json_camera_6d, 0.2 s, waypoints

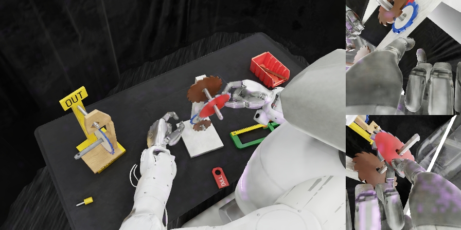R 167 -44 867, -89 40 -21, 45 78 -43, 2, tips -37 -90 191, -38 -97 191, -24 -78 98, -3 -82 92, 18 -87 80. L 24 19 1012, 66 -35 67, -69 -63 35, 14, tips -42 81 194, -41 101 193, -25 75 101, -5 78 96, 15 81 86. Camera 960, 1 -56 -83
{"right": {"position": [0.167, -0.044, 0.867], "rotation": [0.008, 0.483, 0.875, 0.453, 0.779, -0.434], "gripper": 0.002, "thumb": [-0.037, -0.090, 0.191], "index": [-0.038, -0.097, 0.191], "middle": [-0.024, -0.078, 0.098], "ring": [-0.003, -0.082, 0.092], "little": [0.018, -0.087, 0.080]}, "left": {"position": [0.024, 0.019, 1.012], "rotation": [-0.301, 0.694, 0.655, -0.690, -0.632, 0.353], "gripper": 0.014, "thumb": [-0.042, 0.081, 0.194], "index": [-0.041, 0.101, 0.193], "middle": [-0.025, 0.075, 0.101], "ring": [-0.005, 0.078, 0.096], "little": [0.015, 0.081, 0.086]}}

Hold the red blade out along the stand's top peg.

{"right": {"position": [0.167, -0.044, 0.861], "rotation": [0.008, 0.483, 0.875, 0.451, 0.779, -0.434], "gripper": 0.000, "thumb": [-0.038, -0.089, 0.192], "index": [-0.038, -0.097, 0.191], "middle": [-0.024, -0.078, 0.098], "ring": [-0.003, -0.082, 0.092], "little": [0.018, -0.087, 0.080]}, "left": {"position": [0.024, 0.019, 1.012], "rotation": [-0.301, 0.694, 0.654, -0.691, -0.632, 0.352], "gripper": 0.016, "thumb": [-0.042, 0.081, 0.194], "index": [-0.041, 0.101, 0.193], "middle": [-0.025, 0.075, 0.101], "ring": [-0.005, 0.078, 0.096], "little": [0.015, 0.081, 0.086]}}
